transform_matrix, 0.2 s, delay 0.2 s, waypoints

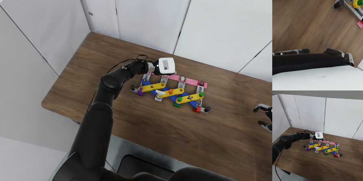R 415 -347 132, 14 31 -94, 79 53 30, 37, tips -47 130 169, -44 183 167, -39 122 101, -55 121 97, -76 122 92. L 584 85 19, 28 -5 -96, 21 -97 12, 35, tips 29 130 177, 28 182 175, 27 120 107, 46 120 106, 67 124 106. Camera 56 99 807, 42 13 -90, 31 -95 0
right matrix: -0.594 0.792 0.142 0.415 0.786 0.533 0.313 -0.347 0.172 0.298 -0.939 0.132; gripper: 0.037; thumb: -0.047 0.130 0.169; index: -0.044 0.183 0.167; middle: -0.039 0.122 0.101; ring: -0.055 0.121 0.097; little: -0.076 0.122 0.092
left matrix: 0.936 0.210 0.284 0.584 0.234 -0.971 -0.052 0.085 0.265 0.115 -0.957 0.019; gripper: 0.035; thumb: 0.029 0.130 0.177; index: 0.028 0.182 0.175; middle: 0.027 0.120 0.107; ring: 0.046 0.120 0.106; little: 0.067 0.124 0.106

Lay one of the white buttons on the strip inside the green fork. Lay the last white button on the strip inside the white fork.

right matrix: -0.589 0.794 0.149 0.416 0.790 0.527 0.314 -0.348 0.171 0.302 -0.938 0.132; gripper: 0.045
left matrix: 0.936 0.206 0.286 0.584 0.230 -0.972 -0.051 0.086 0.267 0.113 -0.957 0.023; gripper: 0.044; thumb: 0.029 0.131 0.176; index: 0.028 0.181 0.175
